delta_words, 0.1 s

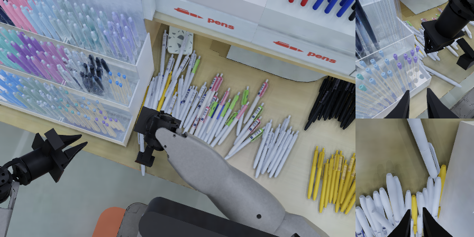R -60 1141 262, -12 94 33, -92 -23 31, 14. L -227 1012 185, 69 50 52, 59 1 -80, 20. Camera 1193, 0 97 23, 100 0 0

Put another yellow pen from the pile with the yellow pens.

R left 1 down 12 away 2 tipaway 0 close 10 L left 1 up 2 away 1 tipaway 0 open 1
